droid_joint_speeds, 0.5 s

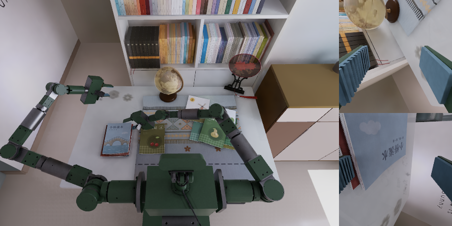R joints 9 117 -30 -55 -10 -12 33, 469 307 92, 7 87 -49, 4 49 87, 86. L joints -47 24 31 -94 53 -55 -65, 568 401 318, 54 -54 -65, -46 46 -76, 55. Camera -191 36 1191, 56 1 -83, 0 -100 -1

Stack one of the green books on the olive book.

[0.59, -0.16, -0.15, -0.45, 0.20, -0.07, 0.30, 0.38, 0.17, 0.03, -0.07, -0.13, -0.14, 0.23, 0.17, 0.01]
